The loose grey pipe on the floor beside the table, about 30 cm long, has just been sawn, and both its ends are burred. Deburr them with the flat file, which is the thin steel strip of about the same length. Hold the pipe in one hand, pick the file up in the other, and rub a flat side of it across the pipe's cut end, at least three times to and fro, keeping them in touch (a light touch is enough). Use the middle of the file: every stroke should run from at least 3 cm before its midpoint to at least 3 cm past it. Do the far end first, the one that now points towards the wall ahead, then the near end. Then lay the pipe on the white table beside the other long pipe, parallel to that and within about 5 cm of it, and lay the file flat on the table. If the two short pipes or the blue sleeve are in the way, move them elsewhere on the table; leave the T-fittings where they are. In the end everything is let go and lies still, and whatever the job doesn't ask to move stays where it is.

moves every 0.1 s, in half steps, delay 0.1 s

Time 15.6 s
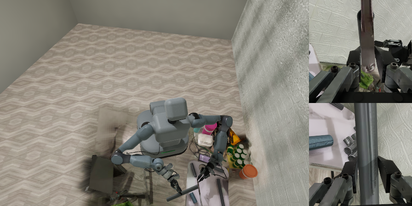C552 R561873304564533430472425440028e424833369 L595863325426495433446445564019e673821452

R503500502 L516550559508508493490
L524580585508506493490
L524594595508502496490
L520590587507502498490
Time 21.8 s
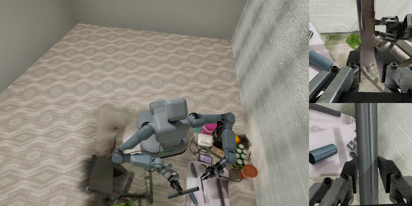C552 R562873305564533431452447430028e424837372 L602858329417529453445454570019e675814451

R497502498569536427490 L488490506473512480490
R495502496571538423490 L488490503474510481490
R494502495572540422490 L487492501473510480490
R494504495574540423490e524562572 L486496499473510480490
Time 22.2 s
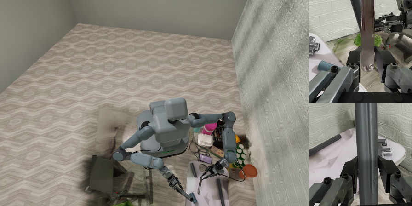C552 R562872305565532431424519438028e426847382 L601856329418531453445477580019e676811451

R495504496572538422490e531566580 L486496499474510481490
R494504498574540420490 L488496496473512480490
R491506496574540423490 L489498495473512480490e496518499
R492504497574538423490 L488498493471510481490
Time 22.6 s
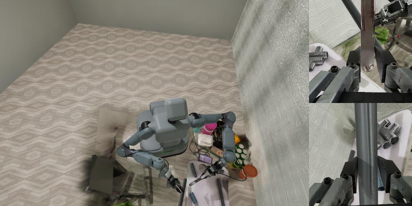C552 R562873305565533431444582486028e433859396 L599856329419535453450501587019e676811451

R494500498571538423490 L488500496471510481490
R494500498570538425490e581562599 L488506496473510483490
R496502499561534433490e586554596 L489506495476510485490
R492504497555530441490 L489502495478508486490
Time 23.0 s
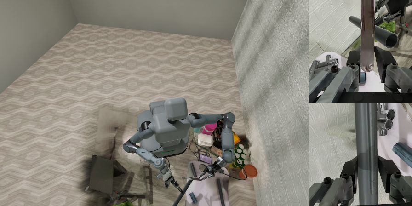C552 R562873305565533431497591541028e445870412 L597857327420536452458524588019e675814451

R494504498538520458490 L494500495484506488490
R494504498525514473490 L494502498489504492490
R496506499513506489490 L496500499492502497490
R499504502 L496498502
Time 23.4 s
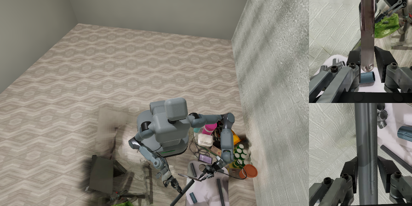C552 R562872304565532431527575560028e455875422 L596858326421537451464536586019e675815451

L499502502
hold
hold
L496502495
L493506492
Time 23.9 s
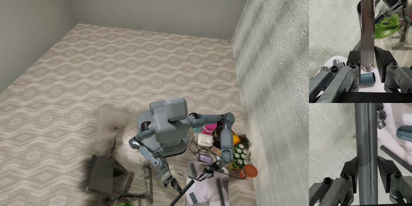C552 R562873305564533431527575561028e456875422 L595858327421537451464537586019e675816451

L492508491
L493508490
L493508490
L493508490
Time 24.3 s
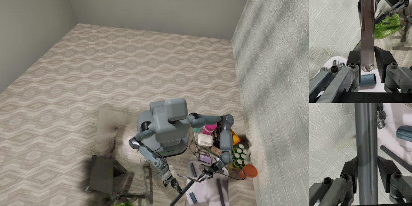C552 R562873305564533431527574561028e456875422 L594859325421537451464537586019e674820449

L493510492
L493508492
L493510492
R504500501 L500500500
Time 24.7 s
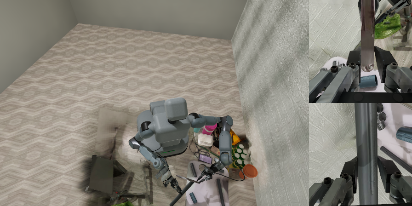C552 R561873304564534431527574561028e456875422 L592861323421536451464537586019e673823448

R506498505 L500500500
R506498505
R505498504 L500502500
R505498504 L500502503
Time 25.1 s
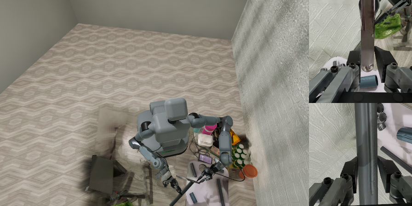C552 R561873304564533431527575561028e456875422 L592861323421536451464537586019e673823448

R505500504
R505498504 L529522504502498497490
R505498504 L555542506503498492490
L585572503506496492490
L596586501504496495490
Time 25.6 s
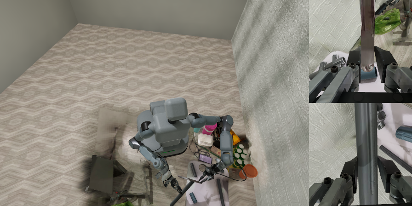C552 R562873305565533431527574561028e456875422 L599866324422539451465538586019e673822449

L590586499504496495490
L576574501504496495490
L518516499
L470468497502496497490e502490507
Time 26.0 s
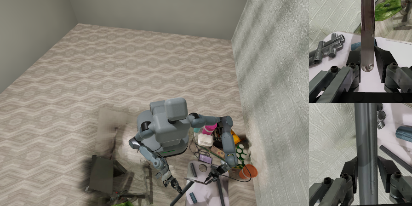C552 R562873305564533431527574561028e456875422 L614879324424542451465537586019e672824449

L421426499
L402410502500502497490
L406418506501502496490
L420428504
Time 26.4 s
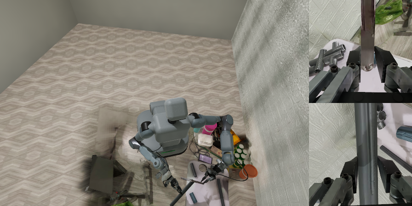C552 R561873305564533431527575561028e456875422 L601868323426545450464536586019e673821450

L478482503500500497490
L530528503501500496490
L579574501502496494490
L597590499504496495490
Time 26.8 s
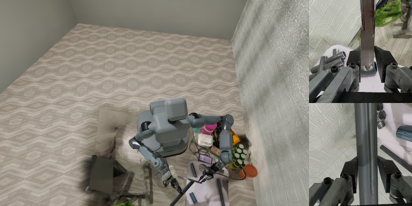C552 R562873305565533431527575561028e456875422 L599865324427547450465538586019e674820449

L590586502505496496490e492522507
L577570500502496497490e490528503
L518516499502496497490
L470470497502496497490
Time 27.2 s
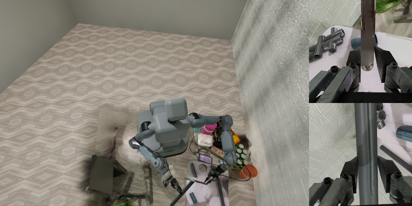C552 R562873305564533431527574561028e456875422 L614879324429550450465537586019e673822450

L420424498500500497490
L402410502
L406414503498502496490
L422428502499502494490
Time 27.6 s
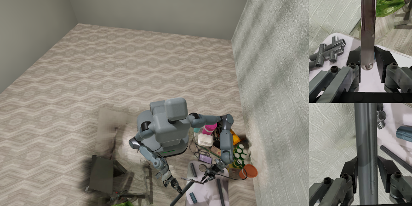C552 R562873305564533431527574561028e456875422 L601868323432552449463536586019e674820450

L479480502499500494490
L529528504501500496490
L579576504504496495490e499494519
L596590501504496495490e495506516
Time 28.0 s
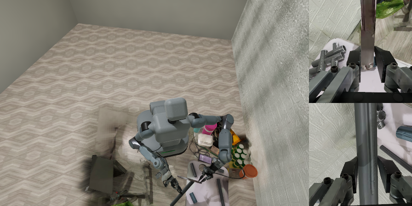C552 R562873305565533431527574561028e456875422 L599865324433554449465538586019e674820449

L589584501505496496490
L577570500
L518518499502496497490
L468472499
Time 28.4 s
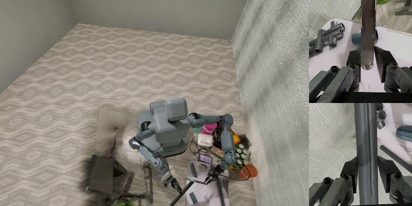C552 R562873305564533431527574561028e456875422 L614879324435557449464537586019e673821451

L420426501500502497490
L403410501498502496490
L408414500498502496490
L419426502498502496490
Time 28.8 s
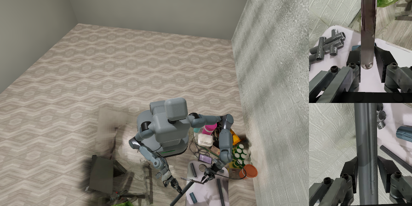C552 R562873305564533431527574561028e456875422 L601867323438559449464536586019e674820449

L479482502501500496490
L528528503
L578576502504496495490
L599592501504496495490
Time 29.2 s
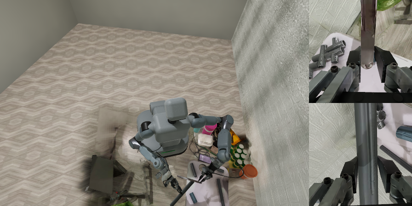C552 R562873305564533431527574561028e456875422 L599865324439560449465538586019e674821448

L592584500504496495490e494504518
L579572501504496495490e493512512
L507508500
L453454500502496497490
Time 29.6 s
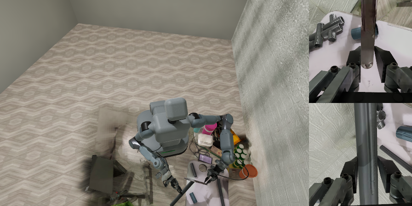C552 R562873305564533431527574561028e456875422 L614879324442563449465537586019e673821450

L401406499
L387392499498502496490
L415416504498502496490
L451440509498502496490
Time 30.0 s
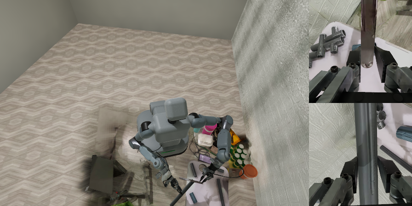C552 R562873305564533431527574561028e456875422 L598864324444565449463536586019e673823447

L485476507
L493488502
hold
hold
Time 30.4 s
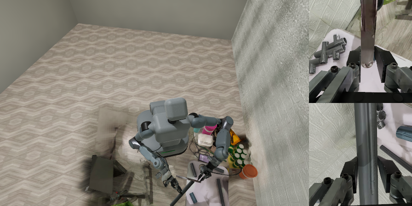C552 R562873305565533431527575561028e456875422 L595859324445566449464537586019e674822445

L515484516
L534468532
L554486535504484501490
L557514534510470503490
L550552534516460505490
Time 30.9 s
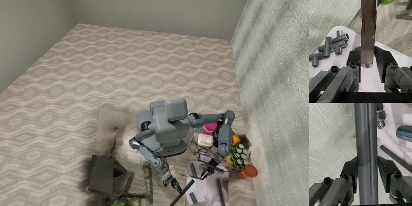C552 R562873305565533431527575561028e456875422 L602855329448566446458535584019e675812453

L544566528517454507490
R508502499495496504490 L535570523518454509490e472540544
R517504497491490506490 L533568519517456507490e482518534
R526510495485484511490e480494460 L535572520517456507490
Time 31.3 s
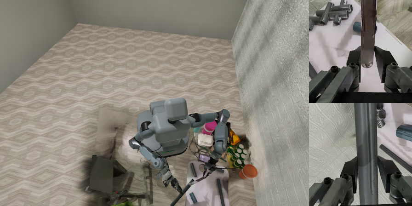C552 R563873305566532432525576560028e455875421 L611868334463571440432523569019e670819463

R533512492481480516490e478494449 L532572521518456509490
R538514493480478517490 L533572522518456506490e525424486
R539514491480478517490 L530570520519456504490
R536516492480478517490 L523576519518458506490
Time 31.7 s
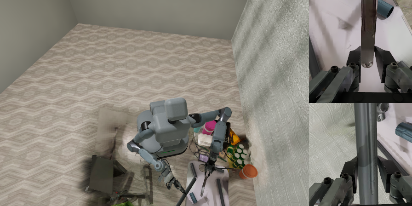C552 R570874304572530438509585552028e452874412 L619881337479576439411511544019e672812464

R536514492481478516490 L519576514516460505490
R536514492481478516490 L514582508517458507490e505536456
R537512490480478517490 L506582502517458507490e482596467
R537512490480478517490 L501572496512468504490
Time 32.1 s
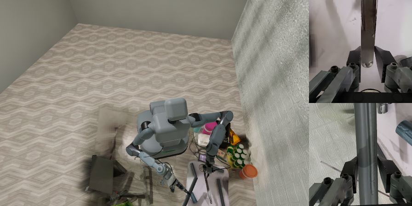C552 R578876304578531446491592539028e451872402 L623898340494583445401503515019e673815458

R536514492480478517490 L494558491506478505490
R536516492480478517490 L503546490503490502490e493528480
R535514489480478517490 L502540491e507500478
R533512489482480514490 L506532492
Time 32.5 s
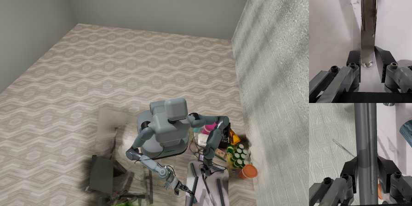C552 R586879303583533454475594523028e452871392 L622908338498585448400499502019e669830454

R527510490483482513490e516496465 L504536498
R520510493487488511490e515498476 L503532502e507492483
R515506493492492507490 L505526504e513480479
R506504495495496504490 L506514505
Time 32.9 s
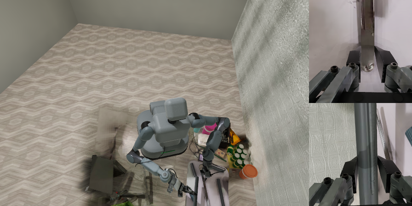C552 R591880302585535460466594510028e455870385 L622913336498585448400499502019e669830451

R500502493 L505508504
R500502497 L504508505
L504508505
L504506505
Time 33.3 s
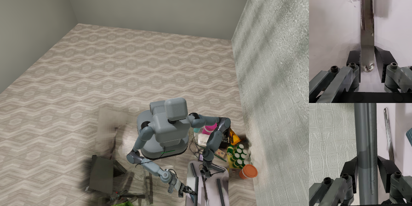C552 R592881302585535461465593508028e455870384 L622914336498585448400499502019e670828450

R498500496 L504506505
R498500496 L504508505
R500502497 L504508505
L504506505
L504506505
L504508505
L504508505
L504506505
L504506505
L504508505
L504508505
L504506505
L504506505
L504508505
L504508505
L504506505
L504506505
L504508505
L504508505
L504506505
L504506505501498498518
L504508505501498498518
L502506504501500498515
L501506506503500500505
L501506506
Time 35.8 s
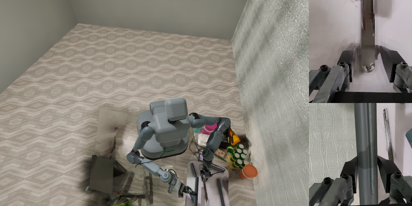C552 R592881302585535461465593508028e455870384 L623914336499585448400500502035e670829450

L501506506
L502506504
L501494506
L501482508
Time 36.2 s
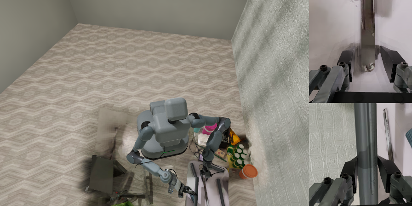C552 R592881302585535461465593508028e455870384 L623914336499586448400500502035e671828450

L505452496496504499509e522446494
L509428482493506500509e527432490
R513506499502498501490 L513404469488508499515
R527514500 L510390466487508501511
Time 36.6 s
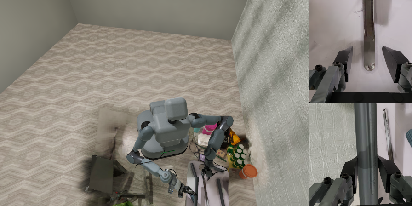C552 R592881302585535461465593508028e456870383 L624904335497584447400499504044e674819449

R549524504500494500490 L512384459486508499518
R562532506502490501490 L512384457486510499513
R577536507500490503490 L500412453490506500510
R585534506500490503490 L493438442494502498500
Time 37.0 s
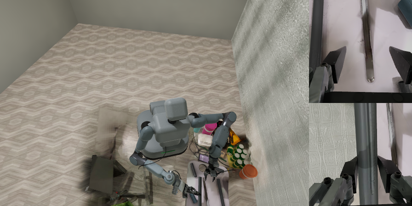C552 R602885302586536465464593506028e463871380 L626883328494580440400499510063e676809449

R584530510502490501490 L480492443
R572524506500492503490 L485530447
R552518504500494503490 L491560468
R538512506 L500560480
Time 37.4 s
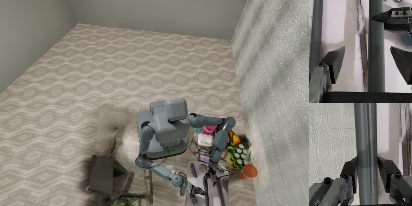C552 R618889304588537470463593504028e475872375 L622883318493579439401500511065e675818441

R517508500 L503552490e501502486
R506504502e491486476 L501544496e503492485
Re485486477 L505520496
L507506498
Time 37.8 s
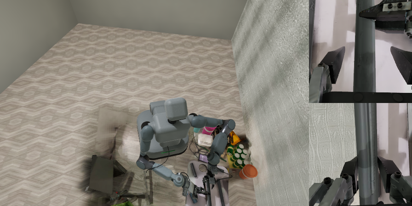C552 R622890304588537471463593504028e477871372 L622892316493579439401500510065e675821438

hold
hold
hold
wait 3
L500504500498504499460
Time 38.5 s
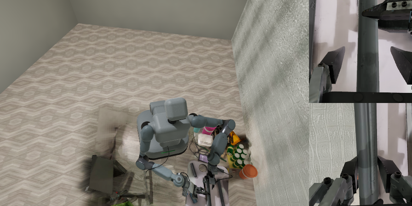C552 R622891304588537471462593504028e476870371 L622892315493579439401500510065e675821438

L500508500500506500460
L500508503502504501460
L502504501500500500464e502490497
L502502501500500500472
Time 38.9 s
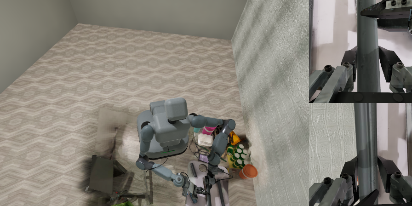C552 R622891304588537471462593504028e476870371 L622893315491579439401500513029e675820438

L502502501501500498472
L502502501501500498472
hold
hold
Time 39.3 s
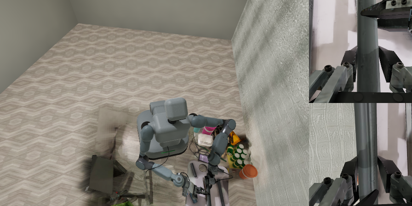C552 R622891304588537471462593504028e476870371 L622893315492579439401500513029e675819437

hold
R502500501500498500525
R502500501500498500525
R500498500500500500522
R500502497500500500507
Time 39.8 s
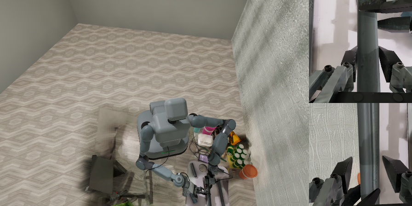C552 R622890304589537472463593504047e476870371 L622893315492579439401500513029e675819437

hold
R498504499
R497504498
R498504499
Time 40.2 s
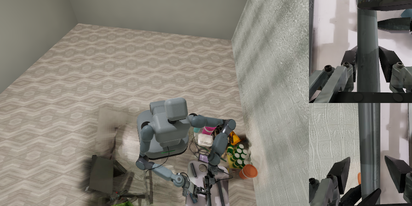C552 R622890304589537472463593503051e475870371 L622893315492579439401500513029e675819437

R478494503 L516506495
R457484511 L534514490500496500490
R418462524 L568530488500490500490
R393442538 L580540492500490500490
R391432537 L584544500501490498490
